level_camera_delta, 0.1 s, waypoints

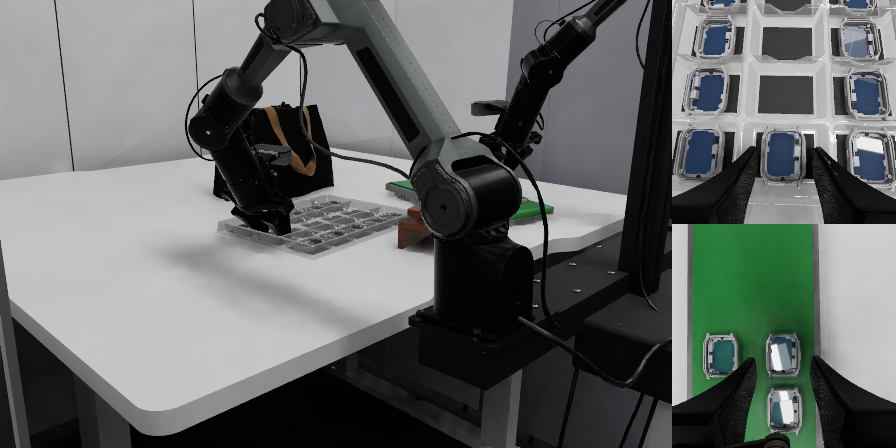R 318 222 1208, -20 91 37, 87 -1 49, 45. L -102 284 987, 33 86 40, 77 0 -64, 45. Camera 302, 0 27 96, 100 0 0

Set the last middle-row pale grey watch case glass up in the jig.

R498496500501502500499 L500500501499499500499
